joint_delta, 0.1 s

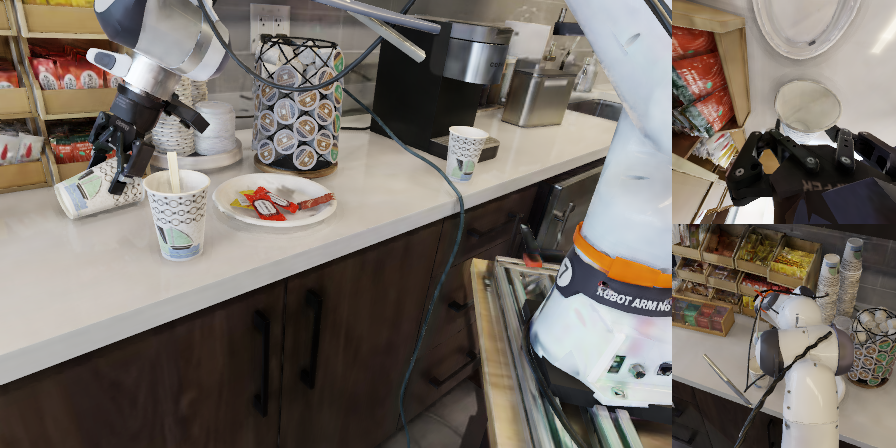R joints -18 43 7 -88 35 143 -101, 759 -101 50, 33 34 -88, -85 51 -12, 76. Camera 266 513 369, 13 -88 -46, -98 -20 9

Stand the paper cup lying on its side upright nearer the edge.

R496486500485500496498501
